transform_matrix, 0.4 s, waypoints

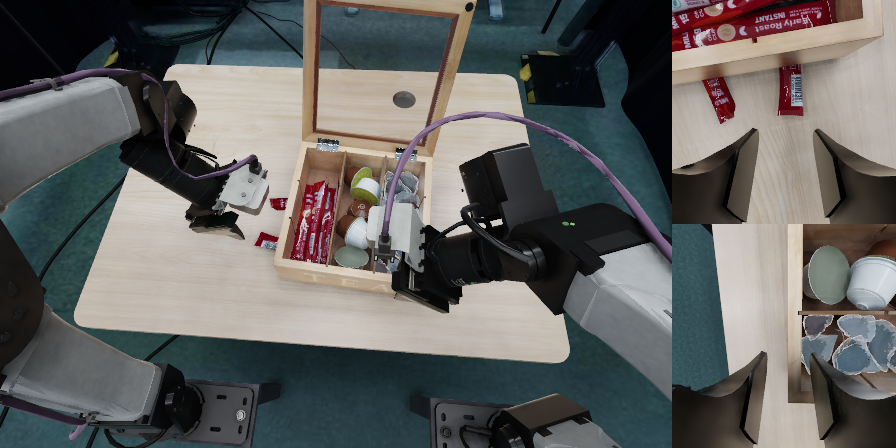R 188 -74 86, 2 69 -72, 100 -8 -5, 38. L 279 172 67, -13 -62 -78, -97 23 -1, 48. Camera 60 -3 560, 41 6 -91, 7 -100 -3
right matrix: 0.095 0.995 0.023 0.188 0.718 -0.085 0.691 -0.074 0.689 -0.049 -0.723 0.086; gripper: 0.038
left matrix: -0.184 -0.974 -0.133 0.279 -0.754 0.227 -0.617 0.172 0.631 -0.013 -0.776 0.067; gripper: 0.048

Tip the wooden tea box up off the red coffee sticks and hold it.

right matrix: 0.079 0.995 0.053 0.192 0.735 -0.094 0.671 -0.074 0.673 -0.014 -0.739 0.073
left matrix: -0.183 -0.974 -0.132 0.279 -0.754 0.226 -0.617 0.173 0.631 -0.013 -0.776 0.067
